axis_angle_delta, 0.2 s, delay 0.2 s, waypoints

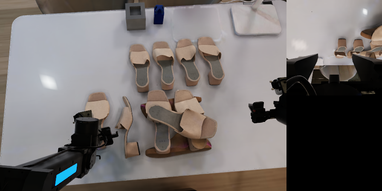R 361 -352 207, 53 0 -85, 1 100 1, 75. L 347 205 85, 38 4 -92, -11 99 0, 54. Camera 233 45 804, 32 -4 -95, -11 -99 0

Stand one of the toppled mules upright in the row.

right position: 0.0 0.0 0.0; rotation: -0.94 0.28 -0.19 0.4; gripper: 7.6
left position: 0.5 -0.2 0.4; rotation: 0.03 -0.80 0.60 4.1; gripper: 8.2
